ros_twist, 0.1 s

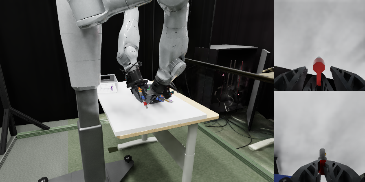R 282 -100 75, -21 46 -86, -91 -42 0, 7. L 269 -73 79, 21 -46 -86, 91 42 0, 33. Camera -75 -883 422, 33 89 -32, 94 -35 0

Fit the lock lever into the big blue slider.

right_twist: {linear: {x: 0.000, y: 0.000, z: 0.000}, angular: {x: 0.00, y: 0.00, z: 0.00}}
right_gripper: {position: 0.000}
left_twist: {linear: {x: 0.007, y: -0.011, z: -0.024}, angular: {x: 0.00, y: 0.00, z: 0.00}}
left_gripper: {position: 0.032}
